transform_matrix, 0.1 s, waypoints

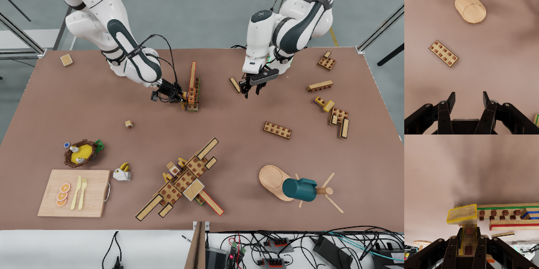R 282 -93 84, 6 71 -70, -100 8 0, 32. L 347 270 212, 28 13 -95, 32 -95 -3, 59. Camera 827 28 939, -34 -2 -94, 0 100 -2
right matrix: -0.056 -0.997 0.056 0.282 -0.700 0.079 0.710 -0.093 -0.712 0.001 -0.702 0.084; gripper: 0.032
left matrix: 0.904 0.322 0.281 0.347 0.298 -0.946 0.125 0.270 0.306 -0.030 -0.952 0.212; gripper: 0.059

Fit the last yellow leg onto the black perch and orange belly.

right matrix: -0.056 -0.997 0.058 0.282 -0.705 0.080 0.705 -0.093 -0.707 -0.002 -0.707 0.084; gripper: 0.000
left matrix: 0.886 0.385 0.259 0.362 0.368 -0.923 0.114 0.329 0.283 -0.005 -0.959 0.218; gripper: 0.060
